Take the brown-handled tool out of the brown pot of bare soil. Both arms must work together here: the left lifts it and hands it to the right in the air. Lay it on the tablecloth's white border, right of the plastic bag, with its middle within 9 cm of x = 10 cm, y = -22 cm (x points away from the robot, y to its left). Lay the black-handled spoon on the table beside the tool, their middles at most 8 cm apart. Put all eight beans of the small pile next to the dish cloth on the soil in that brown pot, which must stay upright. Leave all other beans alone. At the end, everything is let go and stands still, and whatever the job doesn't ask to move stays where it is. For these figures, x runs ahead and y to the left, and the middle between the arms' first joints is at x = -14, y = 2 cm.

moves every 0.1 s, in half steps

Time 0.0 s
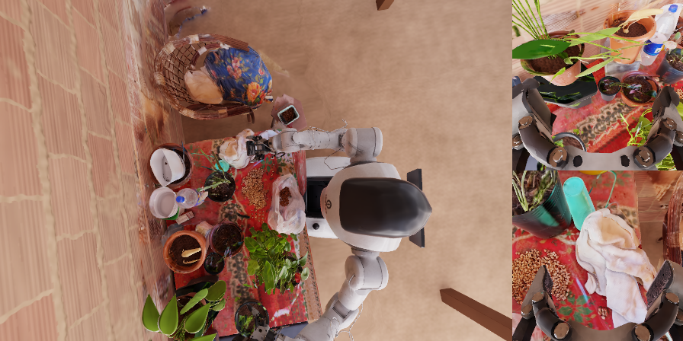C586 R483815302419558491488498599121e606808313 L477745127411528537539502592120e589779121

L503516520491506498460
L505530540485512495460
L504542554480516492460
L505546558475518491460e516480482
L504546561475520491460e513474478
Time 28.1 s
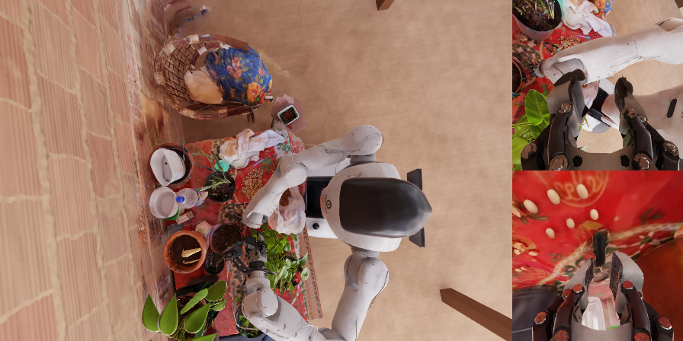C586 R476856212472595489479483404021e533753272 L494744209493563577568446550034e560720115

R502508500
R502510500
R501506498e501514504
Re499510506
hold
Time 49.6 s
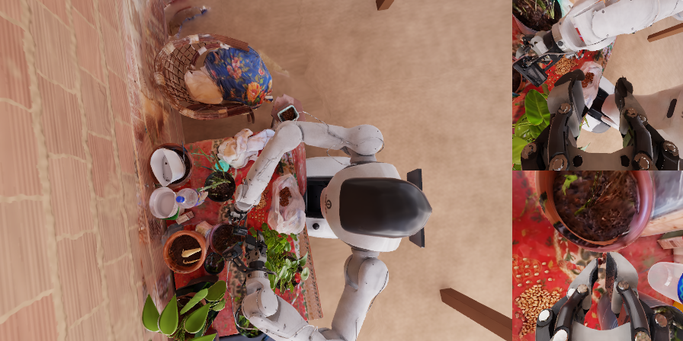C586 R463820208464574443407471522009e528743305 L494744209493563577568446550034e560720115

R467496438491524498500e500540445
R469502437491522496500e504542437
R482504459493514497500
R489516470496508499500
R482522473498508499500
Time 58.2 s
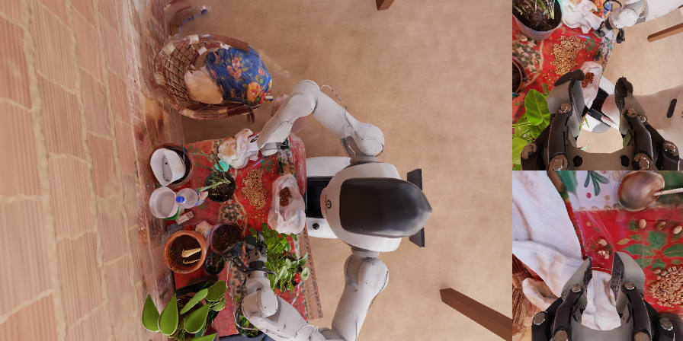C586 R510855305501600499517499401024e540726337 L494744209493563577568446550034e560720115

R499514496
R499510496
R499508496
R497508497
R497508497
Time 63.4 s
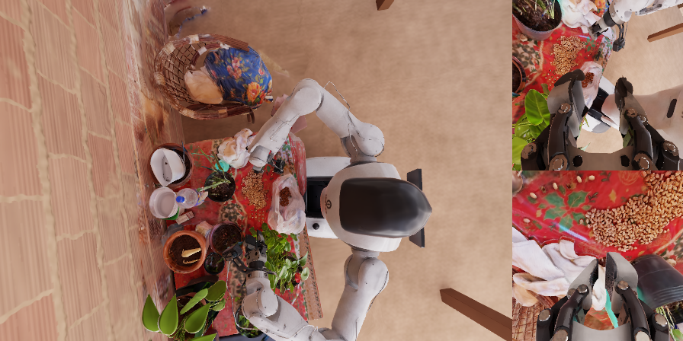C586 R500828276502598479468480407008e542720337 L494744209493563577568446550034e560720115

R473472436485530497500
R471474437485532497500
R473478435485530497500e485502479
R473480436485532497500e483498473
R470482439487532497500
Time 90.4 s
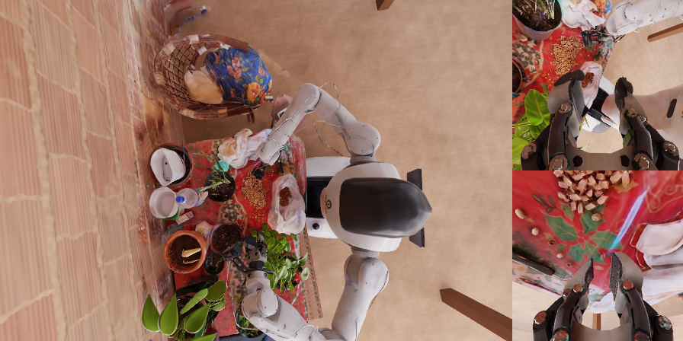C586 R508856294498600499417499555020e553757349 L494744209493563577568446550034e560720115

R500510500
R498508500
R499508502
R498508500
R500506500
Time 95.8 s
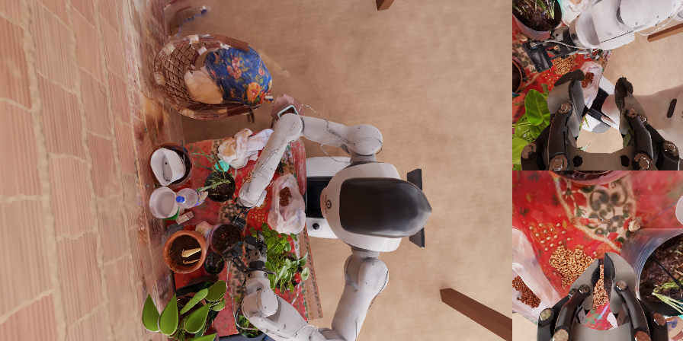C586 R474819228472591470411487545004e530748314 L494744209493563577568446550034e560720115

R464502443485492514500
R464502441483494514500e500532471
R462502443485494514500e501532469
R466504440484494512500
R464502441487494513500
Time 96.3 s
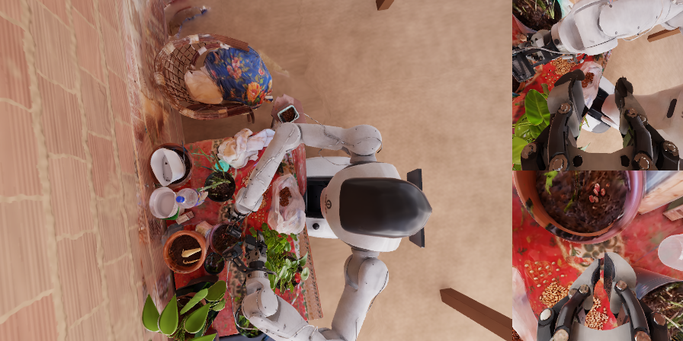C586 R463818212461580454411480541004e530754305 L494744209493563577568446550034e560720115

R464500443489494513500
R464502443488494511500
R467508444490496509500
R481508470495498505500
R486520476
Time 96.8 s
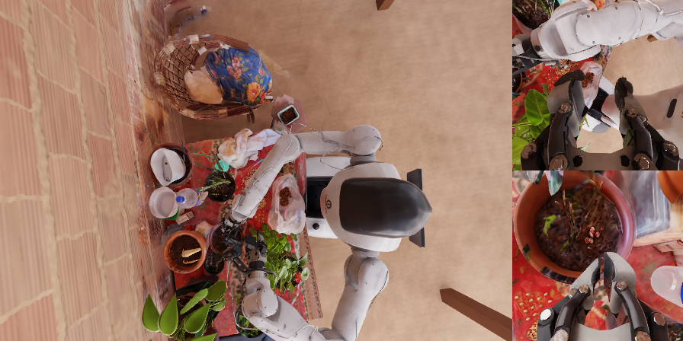C586 R455819199457572446411476539004e530757294 L494744209493563577568446550034e560720115

R482528475499498502500
R487530472
R492520485
R496518491
R494520491
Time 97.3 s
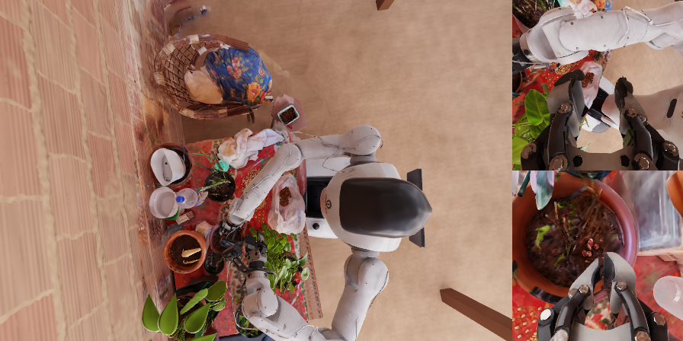C586 R452824195457571445411476539004e531759286 L494744209493563577568446550034e560720115

R496522491
R498518492
R499516494e507514486
R499514494
R498514492
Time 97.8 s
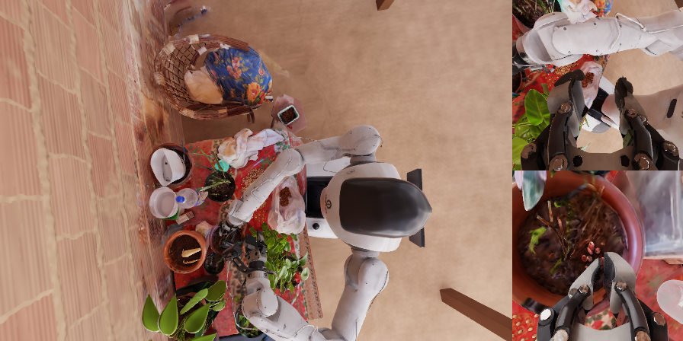C586 R451828193457572445411476539004e533761280 L494744209493563577568446550034e560720115

R498512492
R499508496
R501504498
hold
hold
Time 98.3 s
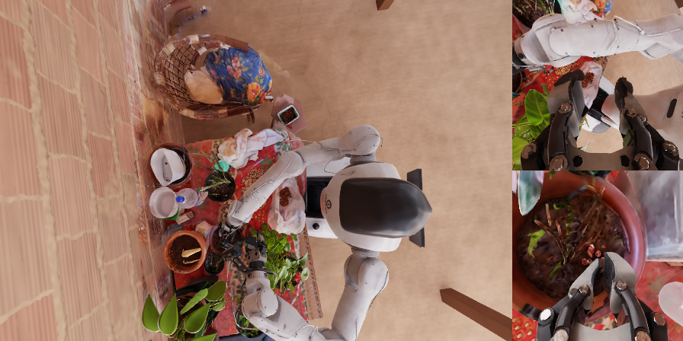C586 R450829192457571445411476539004e534761278 L494744209493563577568446550034e560720115

R502502500499500502528
R502502500499500502528
R500502502500500500518
hold
hold
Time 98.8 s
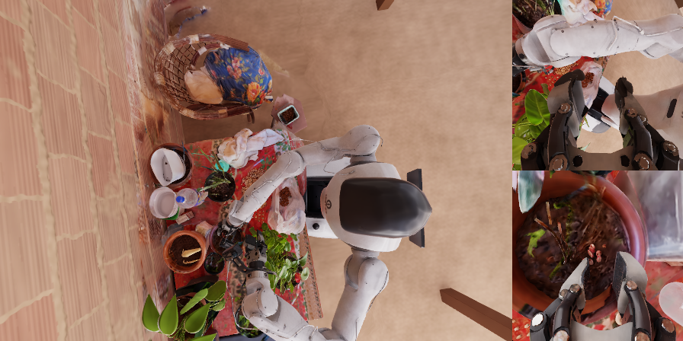C586 R451829192456571445411476539030e534762279 L494744209493563577568446550034e560720115

hold
hold
hold
hold
R509476514
R519452530
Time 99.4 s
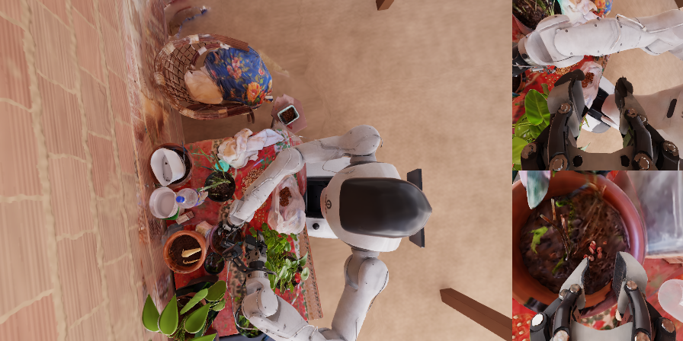C586 R452828193456571445411475539030e533762282 L494744209493563577568446550034e560720115

R524430540
R528422541
R527424539
R525432535
R513462520
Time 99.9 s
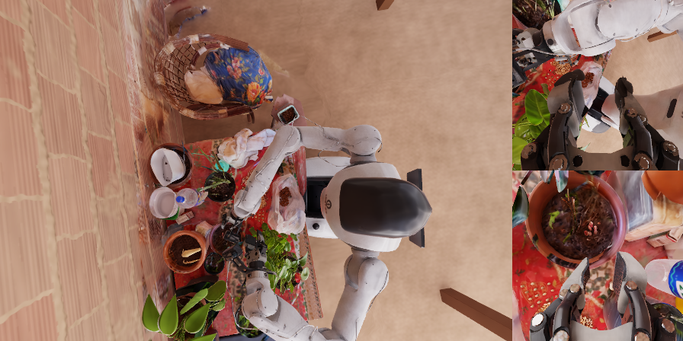C586 R458810205456571445411475539030e530756304 L494744209493563577568446550034e560720115

R503486503e502506508
Re502510500
R503500497
hold
hold
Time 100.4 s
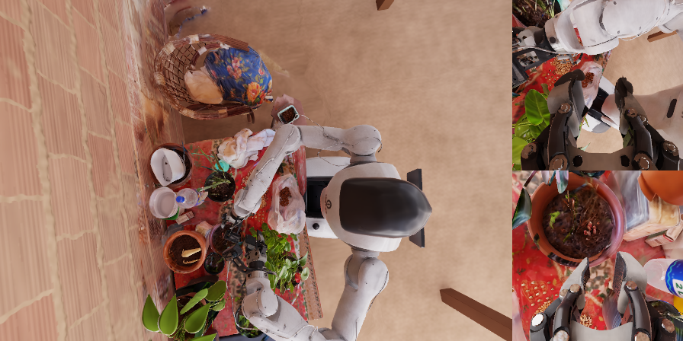C586 R458809205456571445411475539030e530756305 L494744209493563577568446550034e560720115

hold
hold
hold
hold
hold
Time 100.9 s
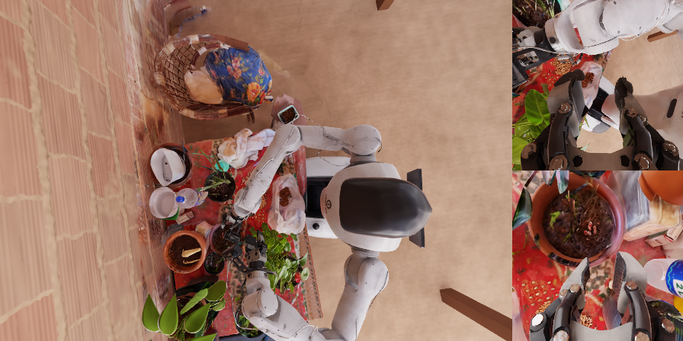C586 R458809205456571445411475539030e530756305 L494744209493563577568446550034e560720115

hold
hold
hold
hold
hold
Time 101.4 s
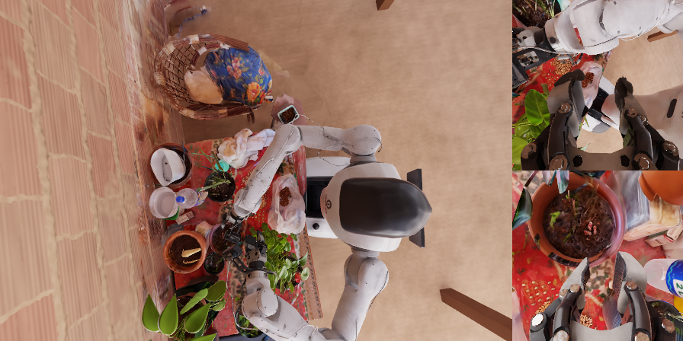C586 R458809205456571445411475539030e530756305 L494744209493563577568446550034e560720115

done
